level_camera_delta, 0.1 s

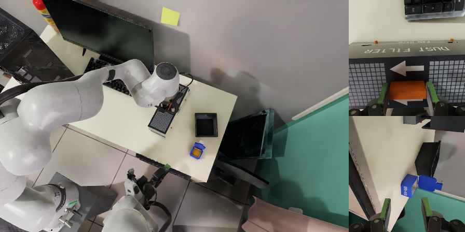R -31 1076 64, 61 42 67, 17 -90 40, 43. L -22 1008 356, 0 100 0, 44 0 90, 50. Camera 1147, 1 96 29, 100 -1 0

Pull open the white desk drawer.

R459569470518491497501 L503499504500502500460
